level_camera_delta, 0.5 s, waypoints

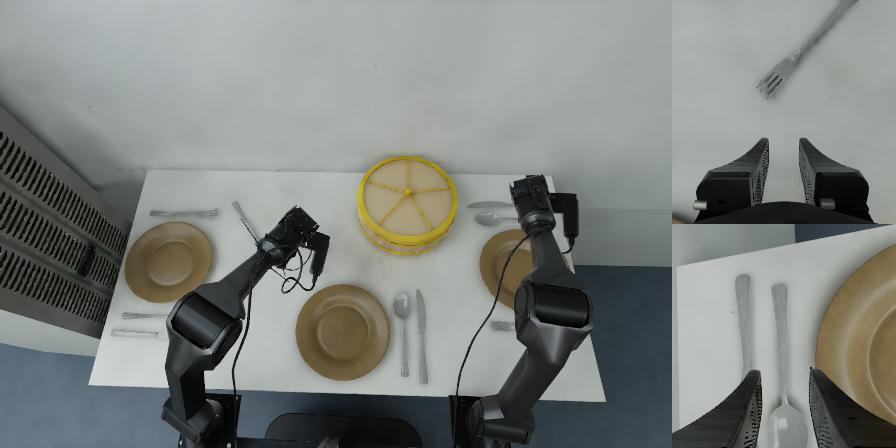R 461 866 441, 43 87 24, -6 30 -95, 25. L -142 899 380, -26 94 24, 24 -18 95, 26. Camera 990, -2 90 43, 100 2 0

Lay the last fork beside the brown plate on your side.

R500500500500500500501 L403525584491566533501
